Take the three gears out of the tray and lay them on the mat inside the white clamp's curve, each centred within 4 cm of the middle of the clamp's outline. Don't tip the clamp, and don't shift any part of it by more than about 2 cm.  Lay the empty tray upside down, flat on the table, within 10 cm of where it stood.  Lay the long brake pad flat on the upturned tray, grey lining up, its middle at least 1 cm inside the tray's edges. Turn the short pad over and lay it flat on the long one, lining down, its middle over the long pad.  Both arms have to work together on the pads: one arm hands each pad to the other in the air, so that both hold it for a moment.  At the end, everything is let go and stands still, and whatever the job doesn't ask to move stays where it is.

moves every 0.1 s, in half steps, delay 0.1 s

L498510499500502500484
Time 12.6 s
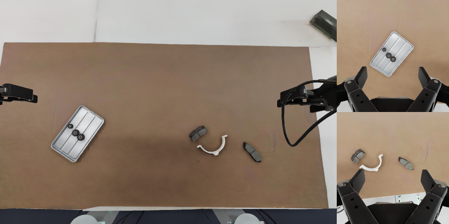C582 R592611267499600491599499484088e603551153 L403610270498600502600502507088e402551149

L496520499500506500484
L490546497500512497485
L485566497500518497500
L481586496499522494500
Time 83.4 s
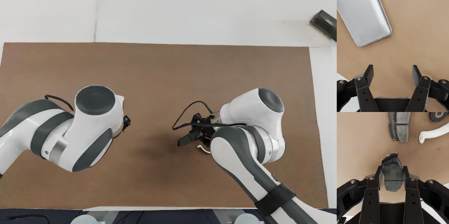C582 R530667247463590477551499414035e595554162 L453659246483596478573528562070e412554159

R408480515499558509490 L564466541502450462500
R410480516499558509490 L566468542504450461500
R411480515499556509490 L566466542504450461500
R411480515499556509490 L565468544505450462500
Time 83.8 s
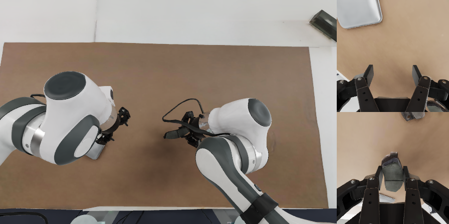C582 R518666250458590490523500403035e592554161 L459655250504597476560517579070e410554159

R411480515499556509490 L563468543504450464500
R408482518499554509490 L564474538504450464500
R407486520499550509490 L563480535504450464500
R406488521500536507490 L562500527504452466500
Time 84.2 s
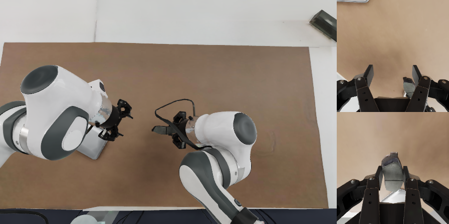C582 R506665252456590503495501400035e589554160 L466653256525595480541508591070e409554160

R411492525499522504490 L555512520505458469500
R417492529499514504490 L548518512506464475500
R438490532499508504490 L534510507506474482500
R455490532499504504490 L531508505504482488500
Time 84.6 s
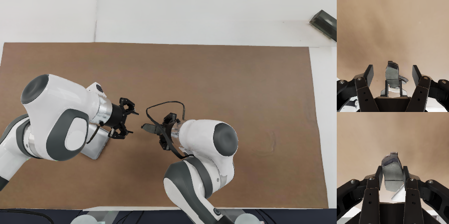C582 R495665252456589509482500402035e586556161 L473657258540591487525503597070e409554160

R467490528 L530506502504488491500
R473488525 L532506503504490491500
R475488521 L533506506504490491500
R477488518 L531506508503492492500
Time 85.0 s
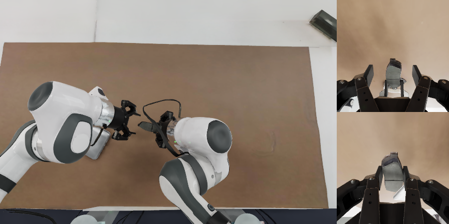C582 R493665254456589509480500402035e585557163 L474660257542590488522503598070e409554160

R478488516 L532506510503492492500
R478488516 L532506513503492492500
R480488515 L532510513503492492500
R481492513 L532508513503492492500
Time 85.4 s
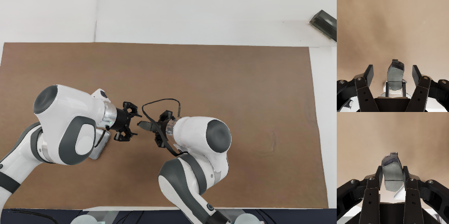C582 R492664254455589509480500402035e584557164 L475662257541590488521503598070e410555160

R486494510 L530504514503494492500
R487494508 L527498514503494492500
R489494509 L526494516504494491500
R489494509 L523492516504492491500
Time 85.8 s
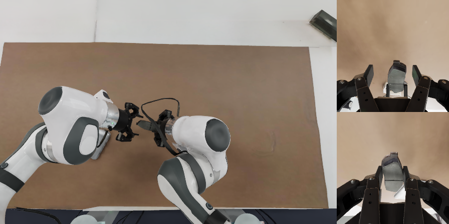C582 R491664255455589509480500402035e584558164 L476664256541590488521503598070e410555161

R489494509 L523492516504494491500
R489494509 L523494516503494492500
R489494509 L523492516503494492500
R490494507 L523492516503494492500
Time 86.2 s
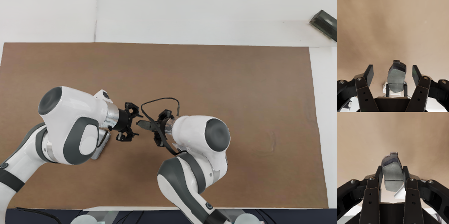C582 R491664255455589510480501402035e584558164 L476664256542590488521503598070e410555161

R493496503 L523492516503494492500
R496498499 L523492516503494492500
L523492516503494492500
L520494514503494492500
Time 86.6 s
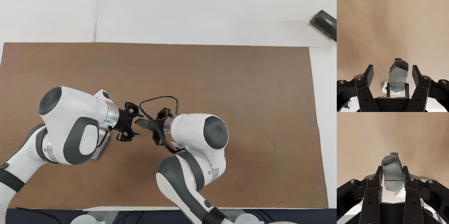C582 R490663256454588509480500402035e584558165 L477663257543590489520502598070e410555161

R501500496 L513496509503496495500
R501500496 L507498507
L502500504
hold
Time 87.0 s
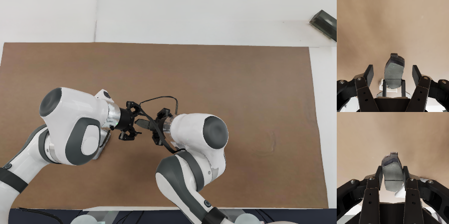C582 R490663256454589509480500402035e584558165 L479663258544589491518501598070e410555161

hold
hold
hold
hold
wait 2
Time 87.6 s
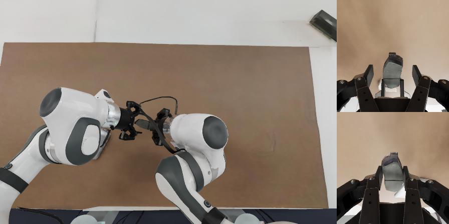C582 R490664256454589509480500402035e584558165 L479663258545589492518500598070e410555161

hold
hold
hold
L500498500500502500460
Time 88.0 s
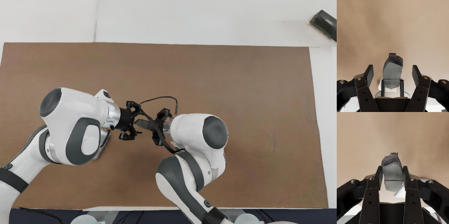C582 R490664256454589509480500402035e584558165 L479663258545589492517500598070e410555161

L500498500500502500460
L500498500500502500460
L500498500500502500460
L500498500500502500465
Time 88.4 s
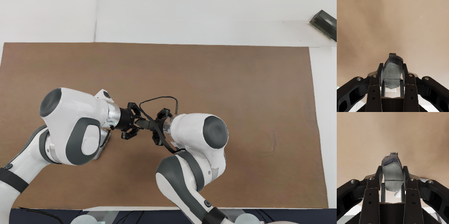C582 R490664256454589509480500402035e584558165 L479663258545589492517500598035e410555161

L500498500500502500465
L500498500500502500465
hold
hold
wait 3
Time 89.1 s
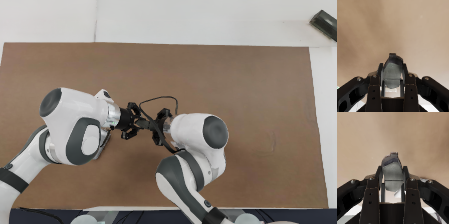C582 R490664256454589509480500402035e584558165 L479663258545589492518500598035e410555161

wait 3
R503498500500500500522
R503498500500500500522
R503498500500500500522
R503500500500500500515
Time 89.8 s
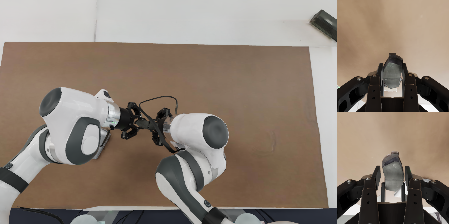C582 R490663256454589509480500402054e584558165 L479663258545589491519501598035e410555161

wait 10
R504496498 L497502500
R507490497
R515476496 L482502502
R521460495 L469502502
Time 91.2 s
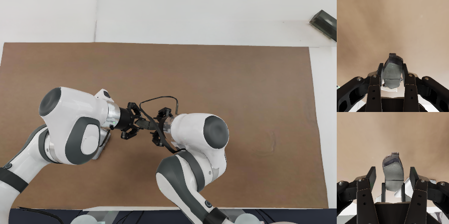C582 R490663256454589509480500402057e584558165 L479663258545589491519500598035e410555161

R522458494 L443502501500502500490
R522460494 L422502496
R517476493 L405504489500508500490
R515490493 L397502483500510500490
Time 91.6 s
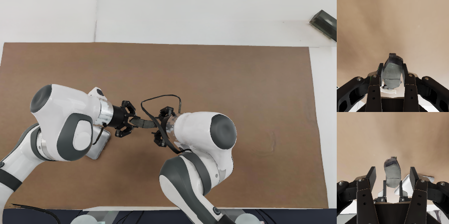C582 R492658256454589509481500402057e586557162 L472663260545589491518501598035e409555162

R527502493502492494494 L397502476502512501490
R540510492501484491494 L399500469503514500490
R565516492506472485494 L398498464502514501490
R585520492508462481500 L397498461503514502490
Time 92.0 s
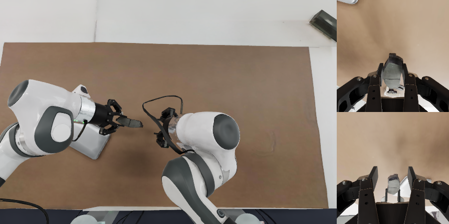C582 R495658255456590507484499401050e587556161 L457666261545588488523502597035e406555162

R597524491509456477500 L396498460503512502490
R601526489509454477500 L397500458503514502490
R600526488509452477500 L398502457503514502490
R595528487509452477500 L398502457503514502490
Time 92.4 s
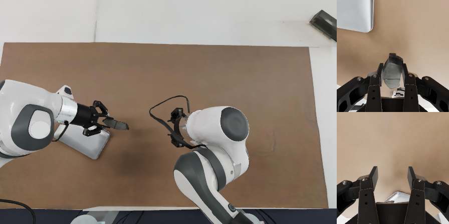C582 R508662254465594501505503400050e589555161 L443667259545588486528501596035e404554161

R595530487510452475500 L400504458503514502490
R594532486510452475500 L401506456502514504490
R593534488509450477500 L403508457502514504490
R591534486509450477500 L405510457502514501490
